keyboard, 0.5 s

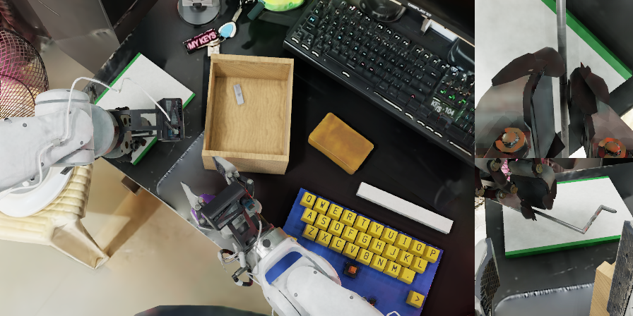R -60 927 223, -65 5 76, 76 0 65, 59. L -177 1008 310, 26 93 25, 8 23 -97, 3. Camera 1079, 0 97 26, 100 0 0

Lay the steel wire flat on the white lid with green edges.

R> a1 f1 s1 L> a17 f26 w28 k12 q6 j1 x3
